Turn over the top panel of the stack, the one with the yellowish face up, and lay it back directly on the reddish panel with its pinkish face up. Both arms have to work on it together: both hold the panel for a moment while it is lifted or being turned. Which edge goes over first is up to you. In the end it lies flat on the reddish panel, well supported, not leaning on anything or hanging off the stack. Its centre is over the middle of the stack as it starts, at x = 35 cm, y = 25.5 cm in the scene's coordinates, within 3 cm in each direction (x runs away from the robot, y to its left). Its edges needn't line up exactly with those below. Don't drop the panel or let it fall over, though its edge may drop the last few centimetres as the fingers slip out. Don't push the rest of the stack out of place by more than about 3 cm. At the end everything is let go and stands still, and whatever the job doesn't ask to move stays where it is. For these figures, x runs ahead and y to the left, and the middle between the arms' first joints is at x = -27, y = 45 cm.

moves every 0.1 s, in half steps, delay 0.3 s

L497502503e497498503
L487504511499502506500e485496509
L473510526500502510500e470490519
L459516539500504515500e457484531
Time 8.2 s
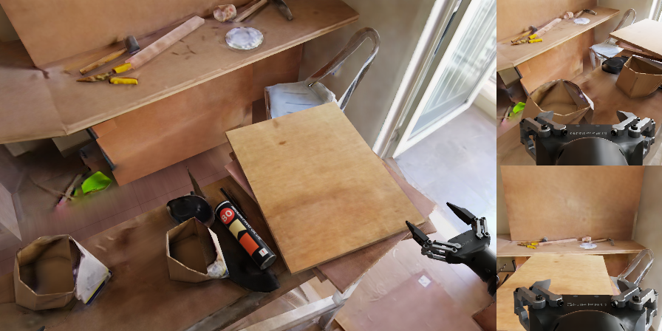C553 R592666348461525589591499540102e628677196 L401669297521560577596504471102e418636156

L450522551499506520500e446480542
L442524566498506524500e436476556
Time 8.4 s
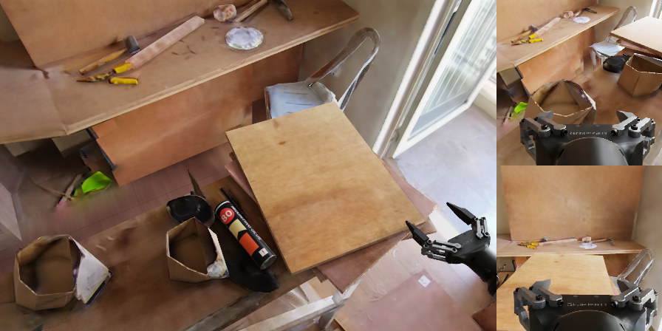C553 R592666348461525589591499540102e628677196 L399669299520560577595506470102e416636158

L441526580499510529500e429472569
L440528592500512531500e428470583
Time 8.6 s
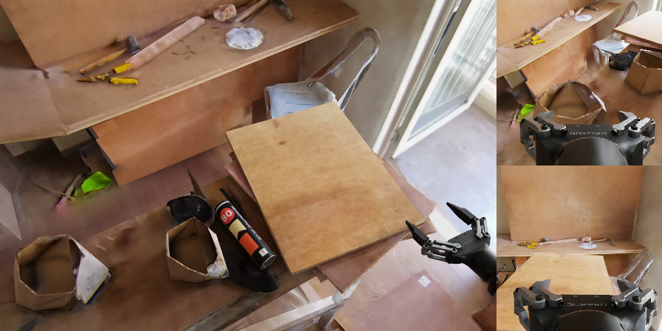C553 R592666348461525589591499540102e628677196 L395671304518561577594513468102e411634161

L442530607500514533500e429468595
L449530621501518537500e429466610
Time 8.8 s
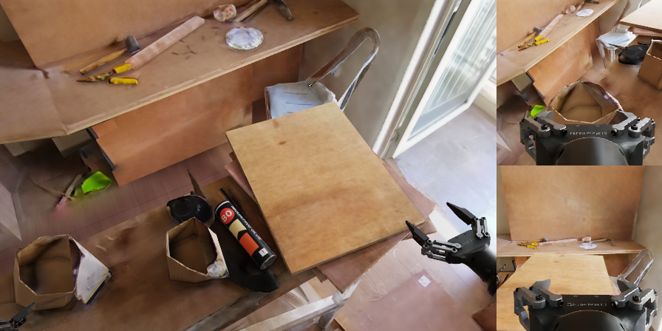C553 R592666348461525589591499540102e628677196 L389673312514563577591522465102e404632168

L460526634504520540500e436466622
L477526643504524540500e446466633
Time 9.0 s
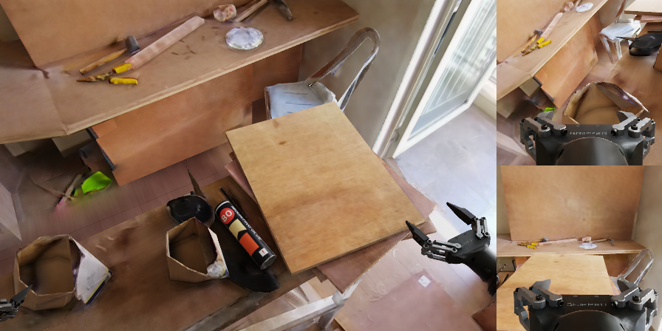C553 R592666348461525589591499540102e628677196 L383675322510564576586534461102e396628177

L499526652506528541500e458468644
L518526659508532541500e470470651
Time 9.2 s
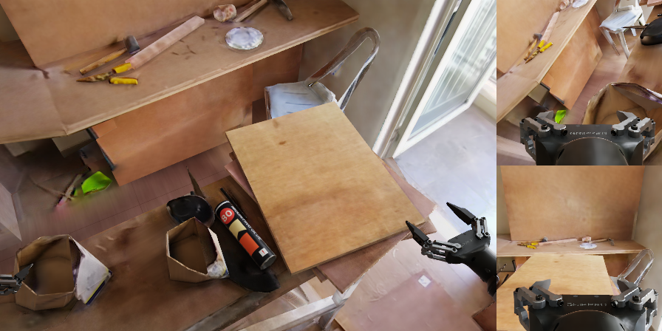C553 R592666348461525589591499540102e628677196 L379678336506564577577546456102e389625189

L542528659508536541500e485474657
L569524662511538540500e501480659
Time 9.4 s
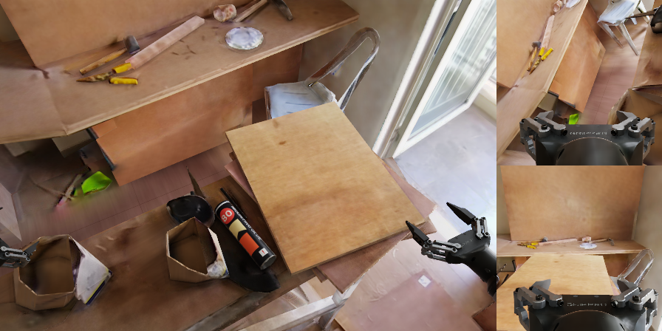C553 R592666348461525589591499540102e628677196 L378680352504562578564559450102e384621204

L593520655513540538500e516480659
L616520647514544536500e531486654
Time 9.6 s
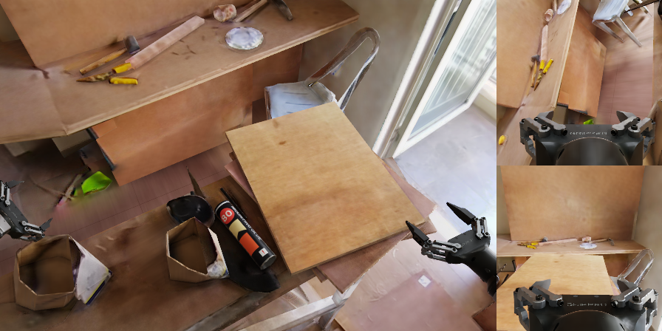C553 R592666348461525589591499540102e628677196 L382682369505560580546569445102e381618220

L636524633514546534500e545492648
L650530616513546532500e558496640
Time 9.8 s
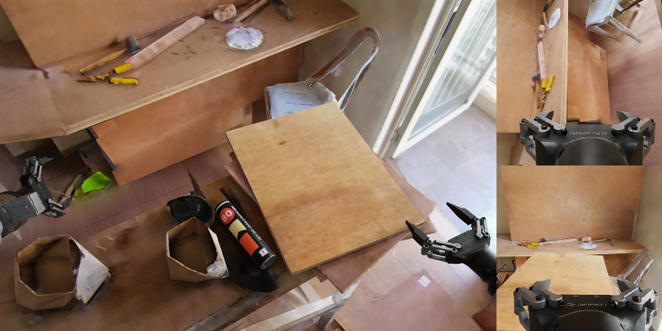C553 R592666348461525589591499540102e628677196 L391684386508557581527577443102e382616237

L663534597512548528500e566498630
L670532580511548523500e574502617
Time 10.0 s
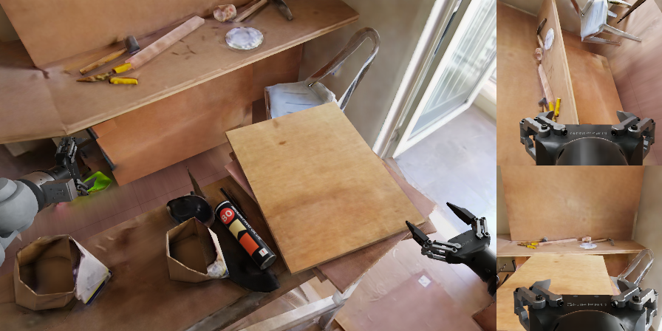C553 R592666348461525589591499540102e628677196 L406685402515554583506583445102e385615253

L666534562509544521500e577506604
L661530547510540519500e577508589
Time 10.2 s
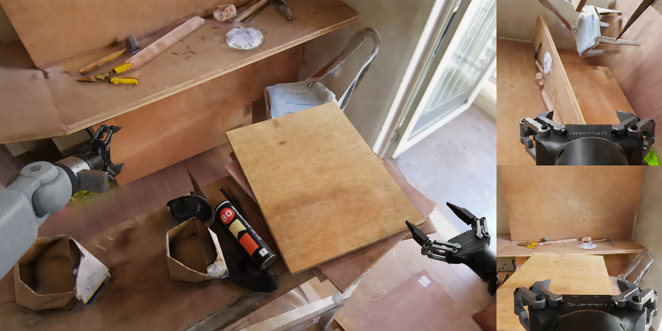C553 R592666348461525589591499540102e628677196 L424688413525552582487585450102e392614267

L651528530508538517500e574508574
L638526518507534514500e569508563
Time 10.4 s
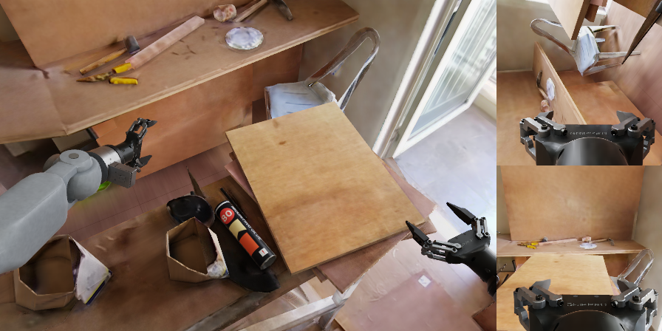C553 R592666348461525589591499540102e628677196 L443691421535551579471586457102e399615279

L615522510505530512500e562508551
L594520505504524509500e550506537
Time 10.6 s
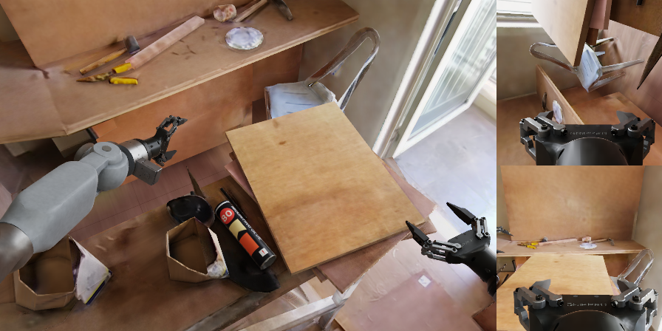C553 R592666348461525589591499540102e628677196 L460694425543551574460585465102e407615288

L561514503502516507500e537506526
L535510501501508502500e521504514
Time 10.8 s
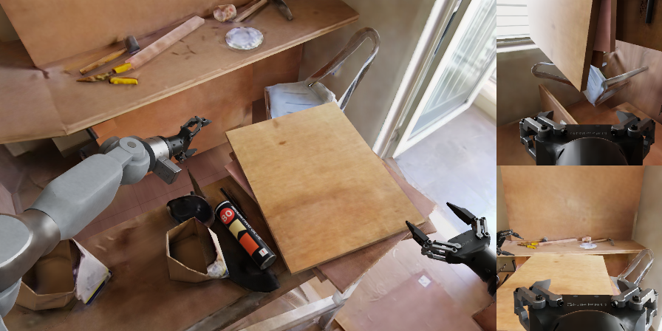C553 R592666348461525589591499540102e628677196 L475696426550551570452584473102e414616294

L510506502e507502506
L500506500
